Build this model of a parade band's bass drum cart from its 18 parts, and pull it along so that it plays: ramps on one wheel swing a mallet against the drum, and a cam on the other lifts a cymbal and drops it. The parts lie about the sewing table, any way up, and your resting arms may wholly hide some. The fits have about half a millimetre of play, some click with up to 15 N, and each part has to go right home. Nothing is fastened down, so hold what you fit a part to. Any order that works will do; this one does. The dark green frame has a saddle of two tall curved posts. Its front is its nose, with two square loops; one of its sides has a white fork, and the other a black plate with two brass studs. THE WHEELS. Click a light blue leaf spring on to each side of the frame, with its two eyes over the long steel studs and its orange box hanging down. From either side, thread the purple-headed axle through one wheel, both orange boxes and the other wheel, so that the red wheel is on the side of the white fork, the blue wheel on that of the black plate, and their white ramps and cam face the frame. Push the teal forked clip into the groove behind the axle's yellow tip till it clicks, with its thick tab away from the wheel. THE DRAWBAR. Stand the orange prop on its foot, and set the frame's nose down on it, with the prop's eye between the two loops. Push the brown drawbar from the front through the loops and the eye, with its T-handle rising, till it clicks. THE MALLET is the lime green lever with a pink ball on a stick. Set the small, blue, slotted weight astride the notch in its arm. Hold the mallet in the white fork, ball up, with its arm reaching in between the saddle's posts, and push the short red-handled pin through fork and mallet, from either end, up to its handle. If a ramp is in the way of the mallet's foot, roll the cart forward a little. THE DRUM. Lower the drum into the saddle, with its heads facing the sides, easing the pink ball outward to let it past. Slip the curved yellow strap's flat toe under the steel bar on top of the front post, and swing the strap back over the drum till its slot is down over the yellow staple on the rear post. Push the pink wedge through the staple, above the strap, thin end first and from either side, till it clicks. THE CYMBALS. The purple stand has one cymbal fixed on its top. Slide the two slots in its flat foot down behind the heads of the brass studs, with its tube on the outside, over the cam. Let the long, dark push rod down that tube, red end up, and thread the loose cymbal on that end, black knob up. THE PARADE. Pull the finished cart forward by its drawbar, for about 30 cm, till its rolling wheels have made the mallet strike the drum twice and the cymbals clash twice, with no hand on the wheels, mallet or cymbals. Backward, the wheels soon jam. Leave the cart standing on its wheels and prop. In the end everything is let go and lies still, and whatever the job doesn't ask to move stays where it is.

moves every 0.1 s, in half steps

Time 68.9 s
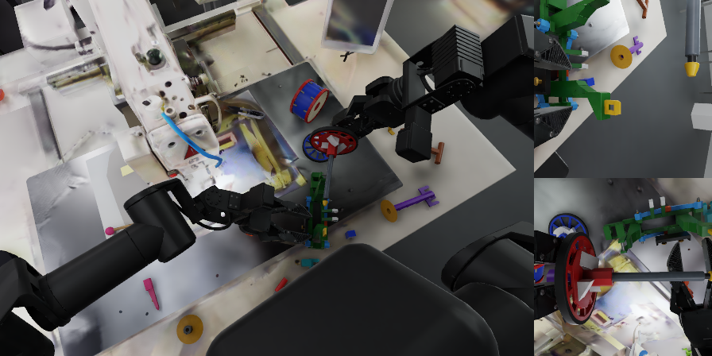C567 R538635332455589509413454518020e636600280 L529669289586550493492499400043e417613234

L531518493
L533520492
L531520493
L528518494
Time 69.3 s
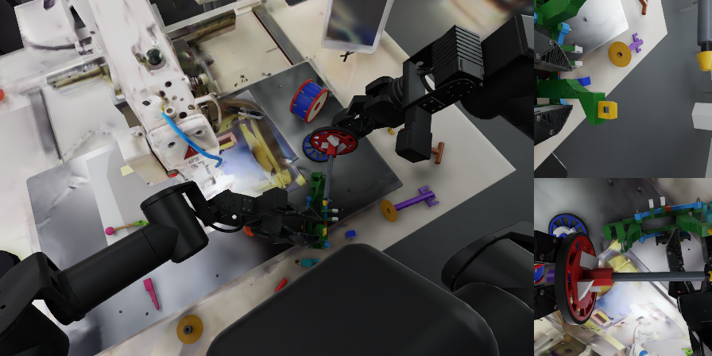C567 R538635332455589509413454518020e636600280 L535672289586550493492500400041e420615236

L525516495
L520512497
L513508496
L506504497
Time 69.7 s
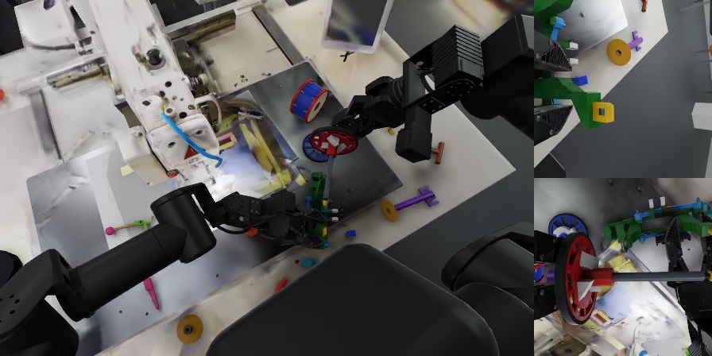C567 R538635332455589509413454518020e636600280 L538674288586550493492500400041e422617237

L504502497
L503502499500500500460
L501502498500500500460
L501502498500500500470
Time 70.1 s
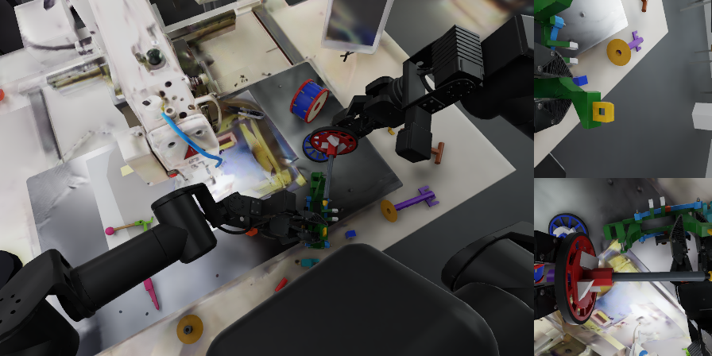C567 R538635332455589509413454518020e636600280 L538674288586550493492500400022e422617237

L501500498498500499478
L501500498498500499478
L501502498500500500478
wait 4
L501490498
L501478498
L488444501
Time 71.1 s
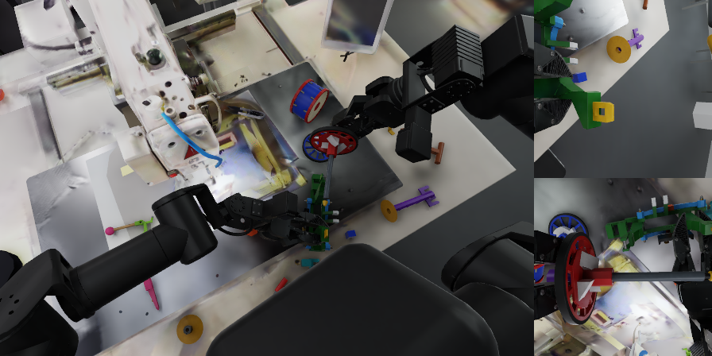C567 R538635332455589509413454518020e636600280 L538674287586550492492498400022e422616237

L476416508500498496490
L446398513503496490490
L420400510504494488490
L392416505504492488490
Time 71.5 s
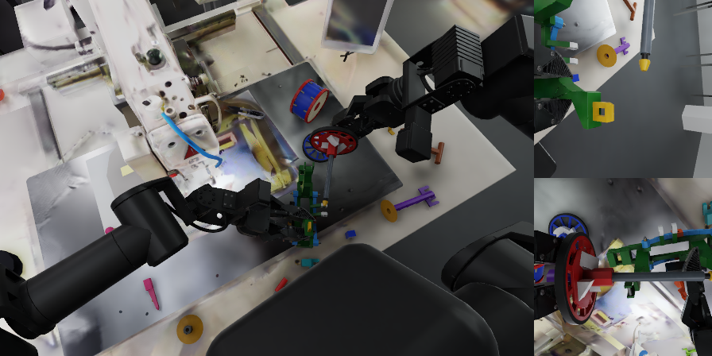C567 R538635332455589509413454518020e636600280 L528658287588546493494497400022e413609231

L381430495506494489490e445480406
L371458483504494493490e453488395
L372472474505494496490
L375494460504496500490
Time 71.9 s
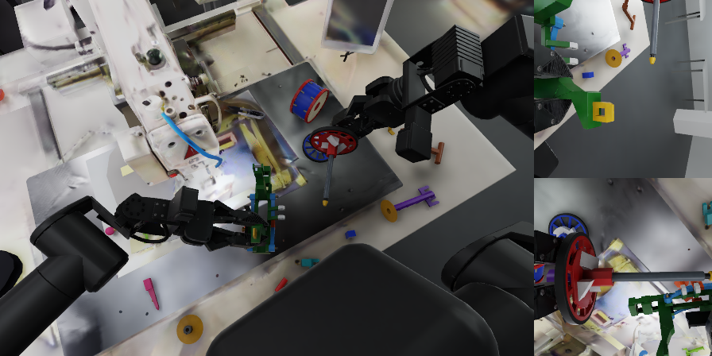C567 R538635332455589509413454518020e636600280 L500650281591542497497499400022e403605209

L375506453505496503490
L381522443504498505490
L385534440503498508490e495490414
L402548438501500507490e500500430
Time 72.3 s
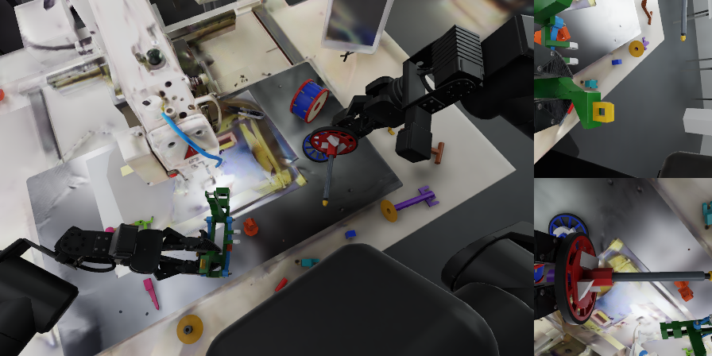C567 R538635332455589509413454518020e636600280 L476657268589546498497500400022e400602192

L412558443501500507490
L440564460499502506490
L461564475
L485544490
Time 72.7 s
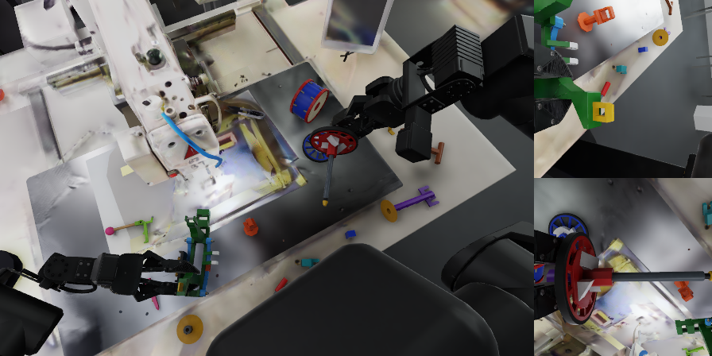C567 R538635332455589509413454518020e636600280 L465670260587550497497499400022e401603186

L496528498
L501508507
L501498507
L499492506
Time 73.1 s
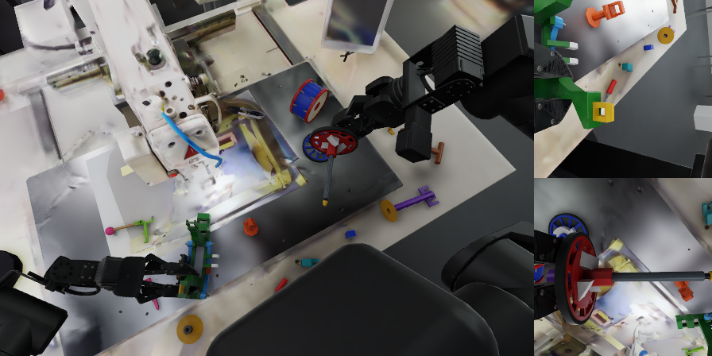C567 R538635332455589509413454518020e636600280 L465673260587550496497499400022e401605187

L502492505
L502492505
L502492505
L500492504
L500494504
L498496504
hold
